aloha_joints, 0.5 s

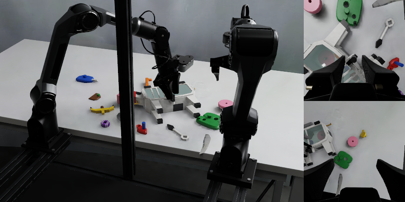R joints 15 62 -41 -1 45 0, 249 -261 181, 47 6 -88, 14 -99 0, 100. L joints -45 114 -85 -8 53 56, 262 -54 85, -6 -27 -96, -97 24 0, 38. Camera -943 -322 740, 84 24 -49, 27 -96 0
[-0.789, 1.991, -1.479, -0.141, 0.925, 0.979, 0.38, 0.268, 1.090, -0.707, -0.012, 0.791, 0.004, 1.00]

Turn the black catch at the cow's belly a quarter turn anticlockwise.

[-0.789, 2.000, -1.475, -0.141, 0.921, 0.978, 0.38, 0.268, 1.090, -0.707, -0.012, 0.791, 0.004, 1.00]
